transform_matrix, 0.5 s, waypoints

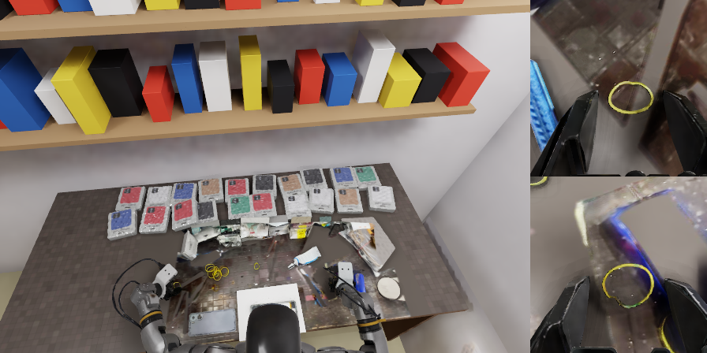R 298 -243 12, 59 -2 -81, -3 -100 0, 55. L 261 370 12, 45 -33 -83, -57 -82 1, 45. Camera -84 19 1079, 64 2 -77, 3 -100 0
right matrix: 0.810 -0.030 0.586 0.298 -0.025 -1.000 -0.017 -0.243 0.586 -0.001 -0.810 0.012; gripper: 0.055
left matrix: 0.684 -0.573 0.451 0.261 -0.472 -0.820 -0.326 0.370 0.556 0.010 -0.831 0.012; gripper: 0.045

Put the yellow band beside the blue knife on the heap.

right matrix: 0.814 -0.032 0.579 0.297 -0.029 -0.999 -0.015 -0.243 0.580 -0.005 -0.815 0.010; gripper: 0.047
left matrix: 0.684 -0.570 0.455 0.261 -0.471 -0.822 -0.320 0.371 0.557 0.004 -0.831 0.011; gripper: 0.036
